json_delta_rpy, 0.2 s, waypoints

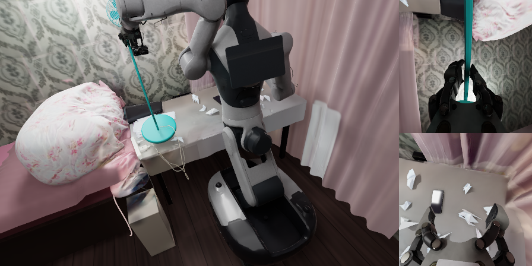R 454 -249 234, 80 10 -59, 14 -99 2, 121. L 178 499 666, 70 22 -68, -20 97 12, 13. Camera -968 505 915, 76 -18 -62, -34 -93 -14

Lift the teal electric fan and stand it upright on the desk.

{"left": {"position": {"x": 38.6, "y": -62.7, "z": 9.7}, "rotation": {"roll": 0.6, "pitch": -0.4, "yaw": -12.9}, "grip": 0.00}}
